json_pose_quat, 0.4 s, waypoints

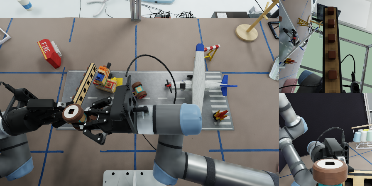R 298 151 284, 5 98 -21, 96 -10 -27, 32. L 331 178 278, 23 -97 4, 26 10 96, 32. Camera 226 -18 691, 35 -1 -94, -1 -100 1
{"right": {"position": [0.298, 0.151, 0.284], "rotation": [0.492, -0.631, -0.455, -0.391], "gripper": 0.032}, "left": {"position": [0.331, 0.178, 0.278], "rotation": [0.720, 0.670, 0.179, -0.017], "gripper": 0.032}}

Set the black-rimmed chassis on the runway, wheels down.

{"right": {"position": [0.297, 0.136, 0.283], "rotation": [0.493, -0.619, -0.471, -0.390], "gripper": 0.000}, "left": {"position": [0.329, 0.191, 0.279], "rotation": [0.723, 0.667, 0.178, -0.016], "gripper": 0.048}}
